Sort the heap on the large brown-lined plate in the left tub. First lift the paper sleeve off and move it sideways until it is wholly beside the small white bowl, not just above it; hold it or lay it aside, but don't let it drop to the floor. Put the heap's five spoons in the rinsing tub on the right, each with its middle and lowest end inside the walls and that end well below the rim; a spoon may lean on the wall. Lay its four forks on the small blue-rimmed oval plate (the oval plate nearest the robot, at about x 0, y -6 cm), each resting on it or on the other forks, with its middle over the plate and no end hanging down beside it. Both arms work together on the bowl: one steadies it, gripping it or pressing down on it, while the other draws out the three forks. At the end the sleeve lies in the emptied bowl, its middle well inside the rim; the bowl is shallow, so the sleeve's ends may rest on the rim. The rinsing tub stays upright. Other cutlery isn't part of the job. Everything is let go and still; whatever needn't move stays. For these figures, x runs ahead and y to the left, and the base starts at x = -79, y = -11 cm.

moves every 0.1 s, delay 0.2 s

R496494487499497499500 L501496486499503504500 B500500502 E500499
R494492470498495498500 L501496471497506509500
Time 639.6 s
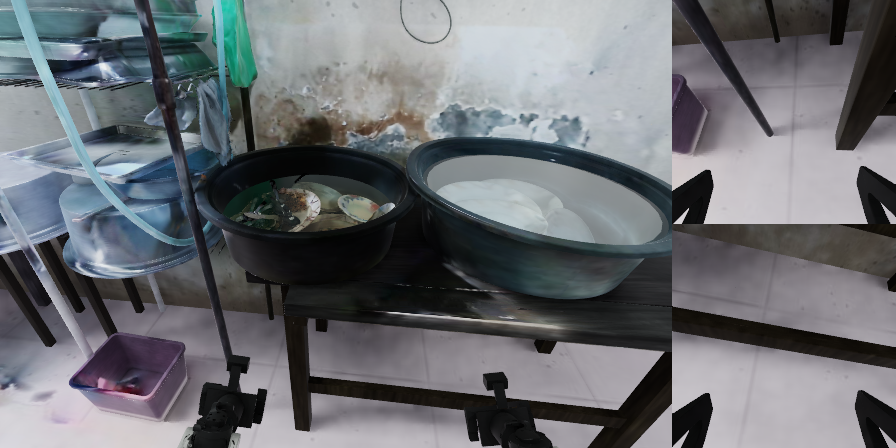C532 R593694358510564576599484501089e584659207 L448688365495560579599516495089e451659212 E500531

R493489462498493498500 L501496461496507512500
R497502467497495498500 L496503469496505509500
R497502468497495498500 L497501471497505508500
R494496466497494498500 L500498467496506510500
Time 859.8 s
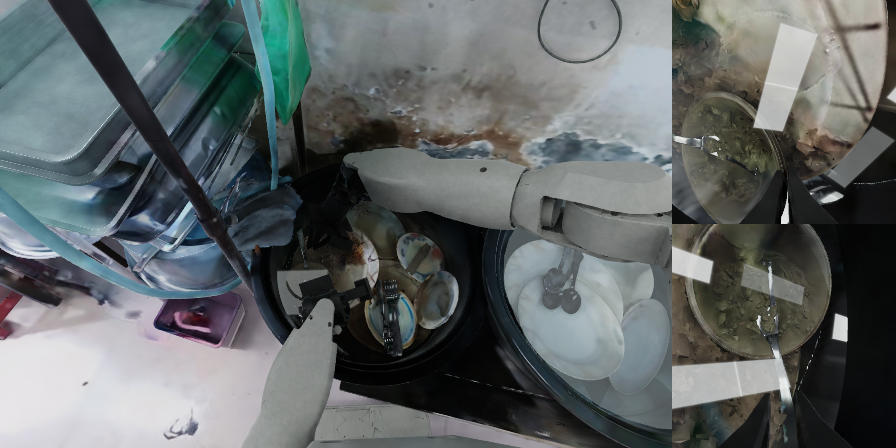C560 R490680334452576457417445496016e596593300 L496686305492592538531538413004e470647181 E497560

hold
hold
hold
hold
hold
hold
hold
hold
R500502500
R499502500
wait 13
R499504499
R498507498
R496508496e497516492
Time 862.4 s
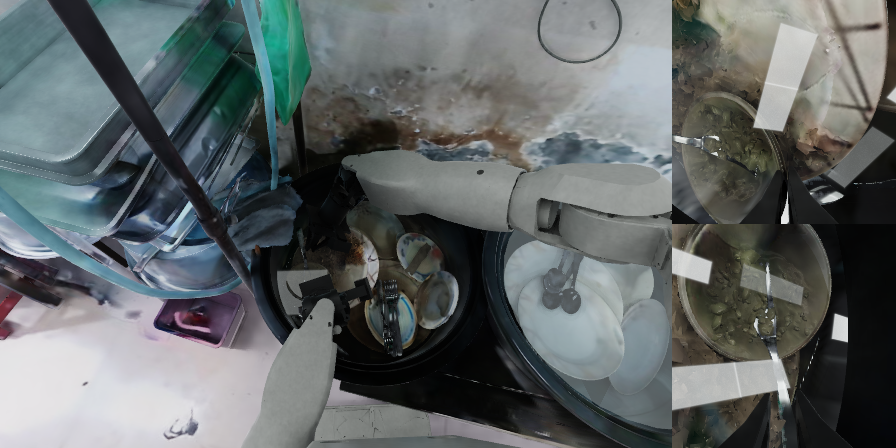C560 R489681334451576457417445496016e595594299 L496686305492592538531538413004e470647181 E497560

R495509495e496517491
R495511492
R499513492
R498507496
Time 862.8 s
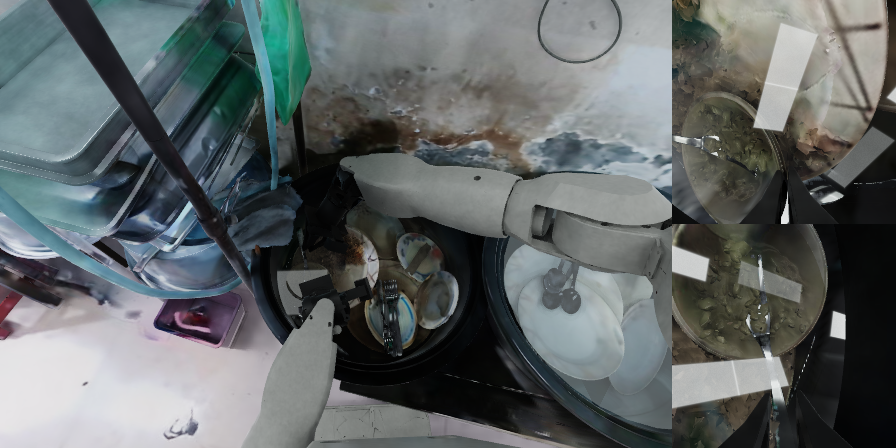C560 R487683334451576458417444497016e594598298 L496686305492592538531538413004e470647181 E497560

R497506496
R497507496
R498505497
R498506496e497510495
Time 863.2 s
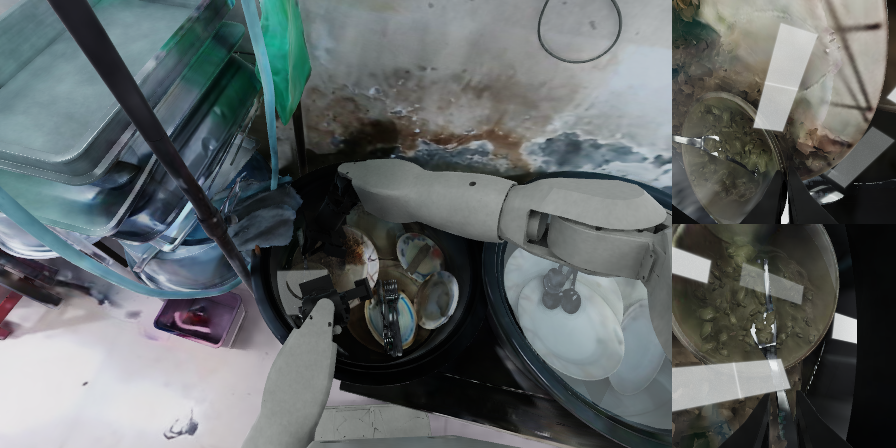C560 R486685332451576457417445497016e593599297 L496686305492592538531538413004e470647181 E497560

R498507496e497512494
R497509494
R497508494
R498505496
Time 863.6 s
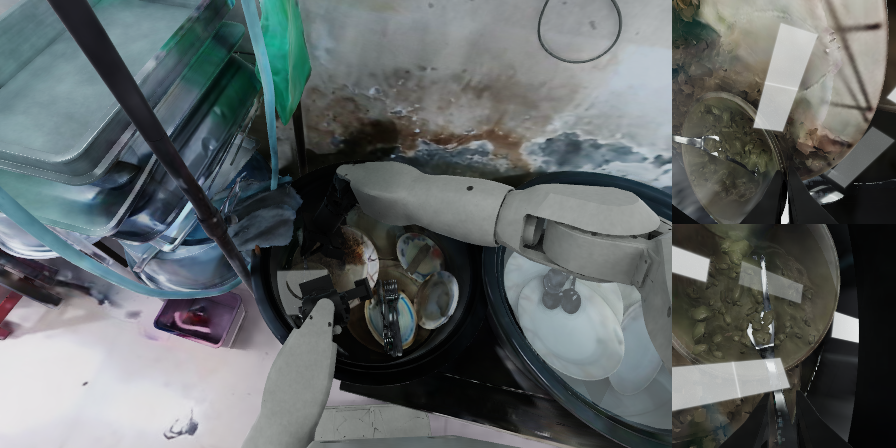C560 R485687332451576458417444497016e592601296 L496686305492592538531538413004e470647181 E497560

R499503498
R500502500499499500494
R500502499499499500494
R500502499500500500492e500506497
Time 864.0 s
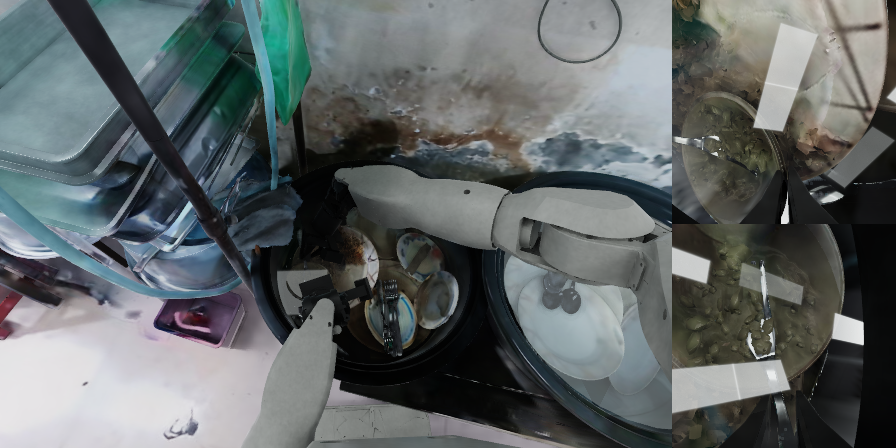C560 R485688331451576457417445497016e591602295 L496686305492592538531538413004e470647181 E497560

R500501499500500500494e501509495
R500502499500500500495 L501502500
R504506497499499499495 L500502500
R500500500500500500495 L500502500
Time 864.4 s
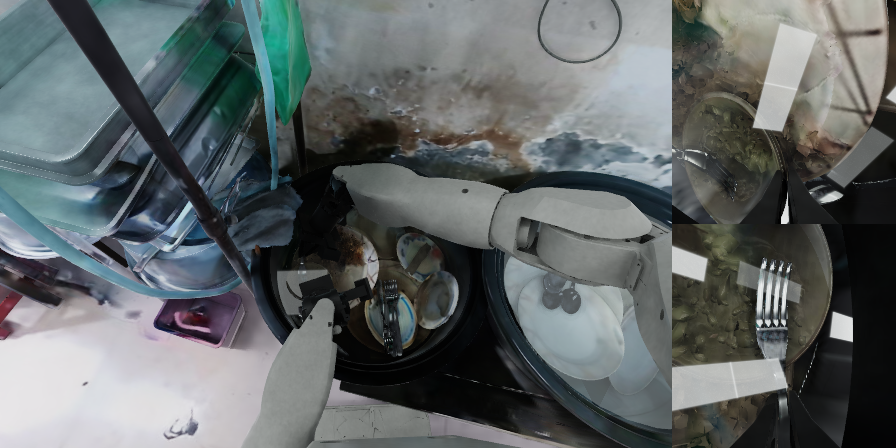C560 R484687331451576458417444497008e591603295 L496685305492592537531538413004e470647181 E497560

R500500500500500500504
R501502500
R500502500
hold
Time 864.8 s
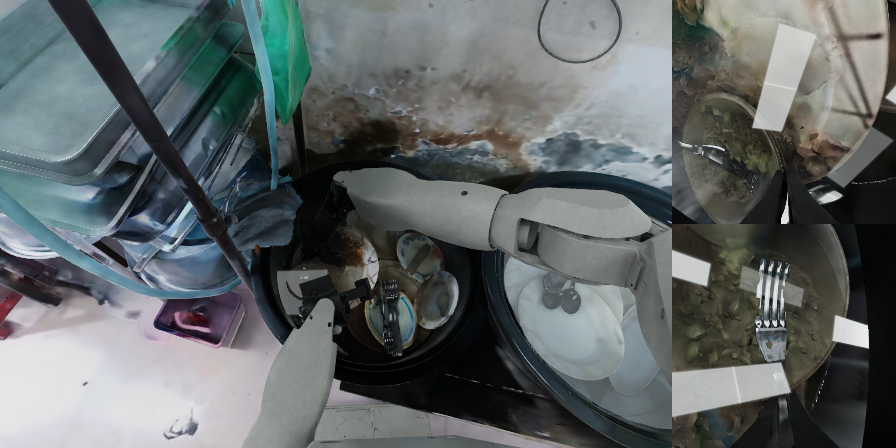C560 R484689329451576456417445497008e591602295 L496686305492592537531538413004e470647181 E497560

R505495501
R509489502
R514482507
R517478512501500499500e519497499 L498501501
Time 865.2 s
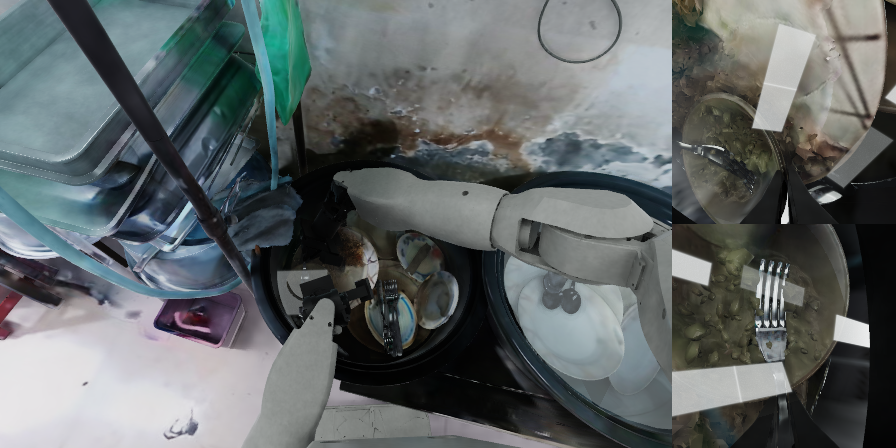C560 R485688329452576456416445497008e592602295 L496686304492593537531538412004e470647181 E497560

R522478519502502498500e520496499 L499502500
R523478521502503499500 L500502500
R528484520502502497500 L500502500
R519489515502502497500 L499502500
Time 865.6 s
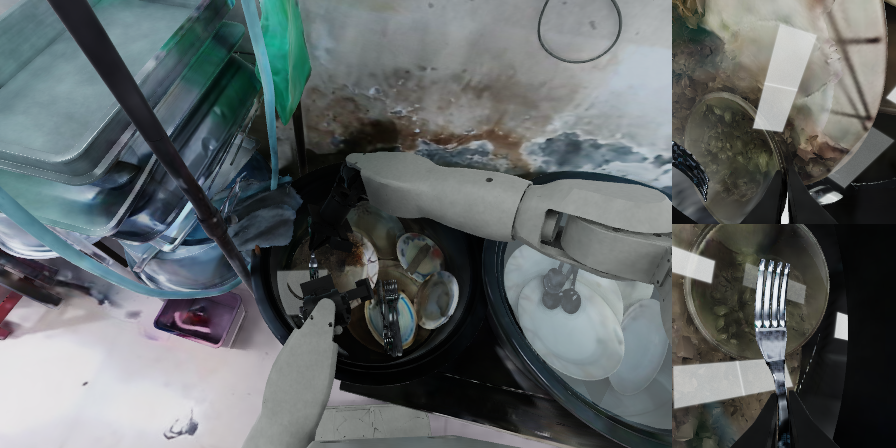C560 R491679334452577458416446497008e598599296 L496685305492592538530538413004e470647181 E497560

R520488513502502498500
R527488511502501498500e521497496 L500502499
R533486513502502498500e525496494 L501502499
R525492512 L501502500
